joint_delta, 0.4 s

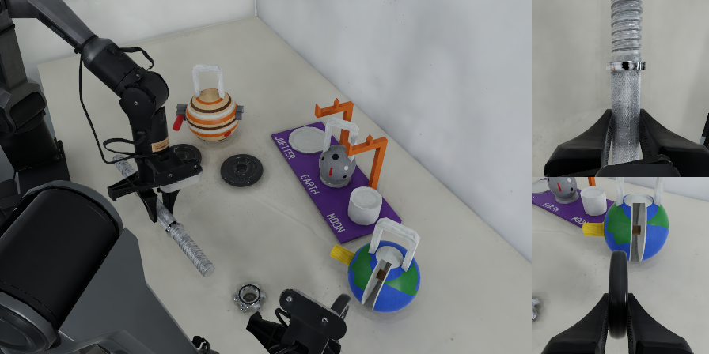R joints -41 100 -29 -90 -53 33, 316 -344 90, 71 42 -57, 49 -87 -3, 15. L joints -52 107 -63 -18 47 40, 181 0 60, -13 -20 -97, -97 -19 17, 24. Camera 126 -558 669, 31 64 -71, 89 -45 -1

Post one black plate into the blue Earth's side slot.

R463505457489447512485 L474509479554457487476
